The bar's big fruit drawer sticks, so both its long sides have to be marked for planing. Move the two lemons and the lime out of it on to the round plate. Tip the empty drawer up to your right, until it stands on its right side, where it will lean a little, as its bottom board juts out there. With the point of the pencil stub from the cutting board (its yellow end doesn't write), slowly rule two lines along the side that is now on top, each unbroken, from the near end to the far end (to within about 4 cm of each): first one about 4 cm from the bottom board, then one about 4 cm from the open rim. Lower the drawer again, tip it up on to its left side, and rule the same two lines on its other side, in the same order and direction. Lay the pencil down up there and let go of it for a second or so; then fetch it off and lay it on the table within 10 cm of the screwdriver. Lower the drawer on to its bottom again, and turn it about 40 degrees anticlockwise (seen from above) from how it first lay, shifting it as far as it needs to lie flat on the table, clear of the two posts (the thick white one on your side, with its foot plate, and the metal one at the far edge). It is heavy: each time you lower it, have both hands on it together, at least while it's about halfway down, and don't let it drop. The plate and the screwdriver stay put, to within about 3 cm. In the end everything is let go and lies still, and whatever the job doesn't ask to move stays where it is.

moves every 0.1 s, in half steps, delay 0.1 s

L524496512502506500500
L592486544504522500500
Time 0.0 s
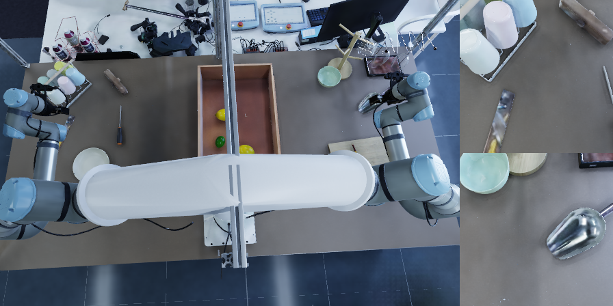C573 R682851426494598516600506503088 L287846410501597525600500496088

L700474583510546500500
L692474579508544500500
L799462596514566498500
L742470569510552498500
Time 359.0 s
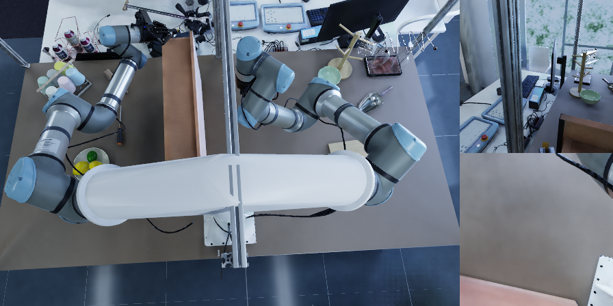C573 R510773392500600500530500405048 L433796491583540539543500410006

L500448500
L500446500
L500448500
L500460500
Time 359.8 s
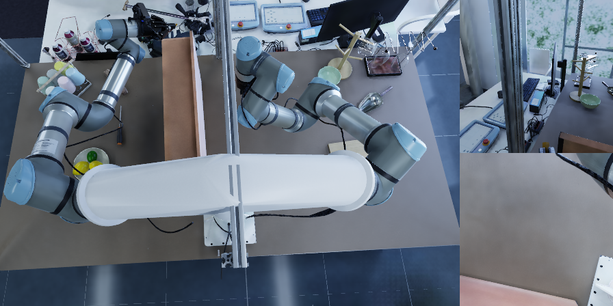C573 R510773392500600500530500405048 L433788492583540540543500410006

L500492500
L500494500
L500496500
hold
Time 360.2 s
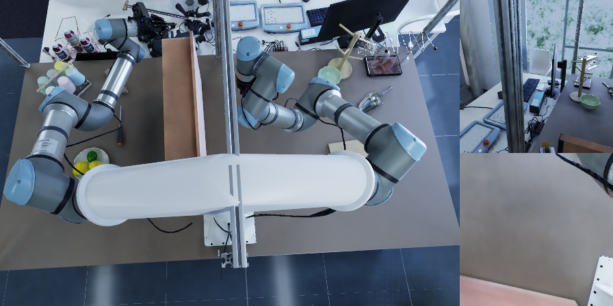C573 R510773392500600500530500405048 L433787492583540540543500410006

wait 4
L500502500
L502504500500500502495
L506506498500500506495
L510510496498500512495
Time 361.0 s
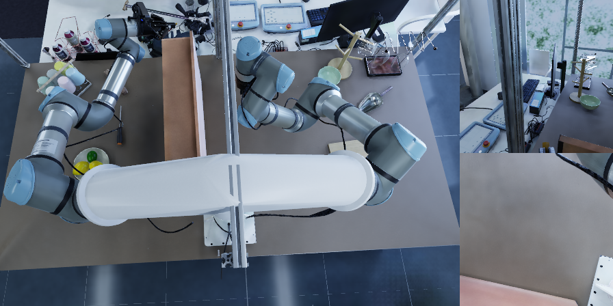C573 R510773392500600500530500405048 L434786492583540540543500410006

L514514490496500518495
L514520484496500524495
L518522476494500528495
L518524466492502530495
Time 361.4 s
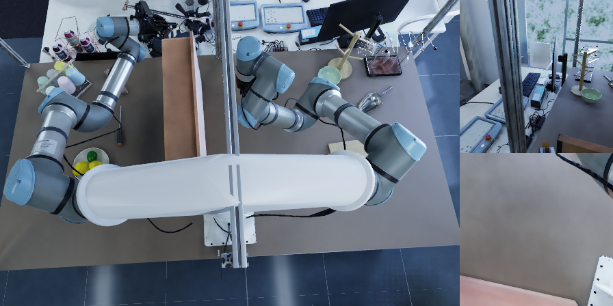C573 R510773392500600500530500405048 L435787491580545540543502410006

L518526456490504532495
L518526444490506532495
L516526432488506532495
L512524420486508532495
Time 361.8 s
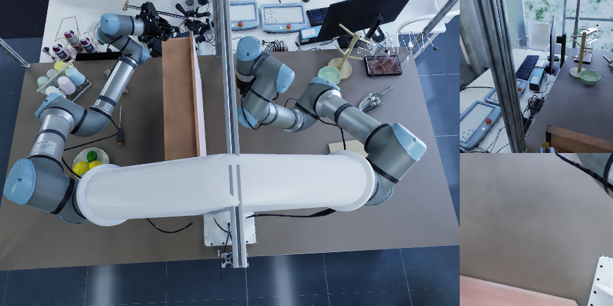C573 R510773392500600500530500405048 L437789487574557537542505409006

L510522410486510532495
L507518402484510530495
L505516396484512528495
L503514394484512524495
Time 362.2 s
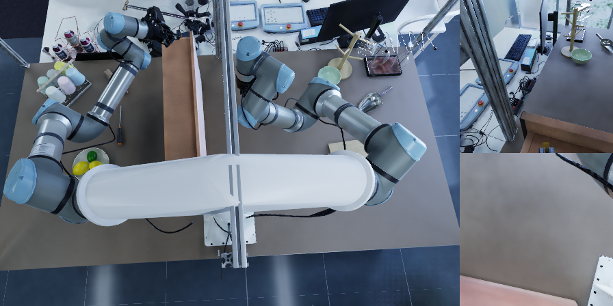C573 R510773392501600500530500405048 L439791477567568531538505408006

L501512396484512522495
L499510402486510518495
L498508412486510514495
L496506424488508510495
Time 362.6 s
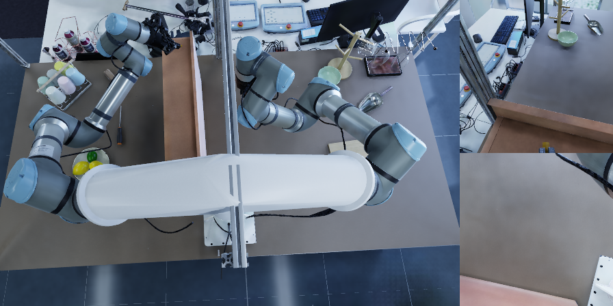C573 R510773392501600500530500405048 L439792465561575524533503406006

L498506444492506508495
L498506462494504504495
L500506476
L500506486
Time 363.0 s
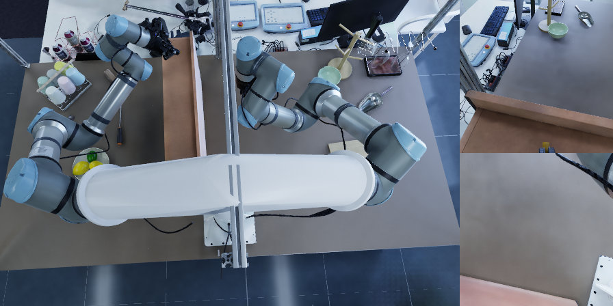C573 R510773392501600500530500405048 L439792458559578520531501405006

L500506492
L500506494
L500506496
L500506496
L500504498
